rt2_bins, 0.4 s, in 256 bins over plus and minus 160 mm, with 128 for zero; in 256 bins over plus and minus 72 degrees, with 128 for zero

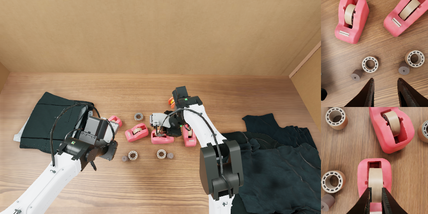R 405 -69 84, -3 50 -86, 100 5 -1, 15. L 324 138 129, 37 -12 -92, -32 -95 -1, 29. Camera 68 -48 889, 49 -1 -87, 0 -100 2

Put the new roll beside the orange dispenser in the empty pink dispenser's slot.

0 128 128 120 128 129 128 230 128 128 128 128 128 128 172
